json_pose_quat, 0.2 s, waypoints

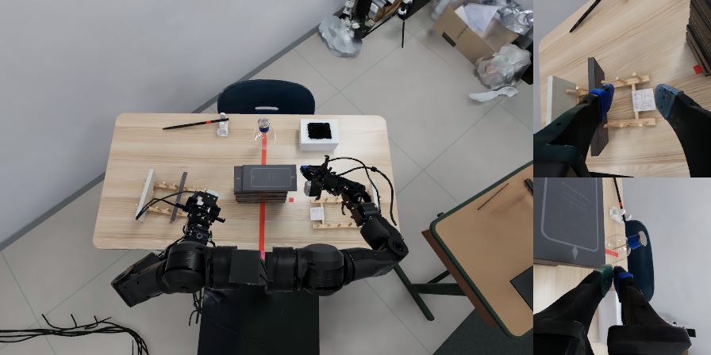R 342 -142 223, 55 75 -36, 63 -9 77, 0. L 249 195 177, 78 7 -62, -25 -87 -42, 43. Camera -37 -37 1210, 33 1 -94, 1 -100 -1
{"right": {"position": [0.342, -0.142, 0.223], "rotation": [0.010, 0.479, 0.673, 0.564], "gripper": 0.000}, "left": {"position": [0.249, 0.195, 0.177], "rotation": [0.142, -0.874, 0.210, -0.414], "gripper": 0.043}}

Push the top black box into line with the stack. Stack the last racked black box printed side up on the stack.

{"right": {"position": [0.341, -0.145, 0.224], "rotation": [-0.016, 0.543, 0.644, 0.539]}, "left": {"position": [0.240, 0.210, 0.171], "rotation": [0.162, -0.887, 0.165, -0.399], "gripper": 0.044}}
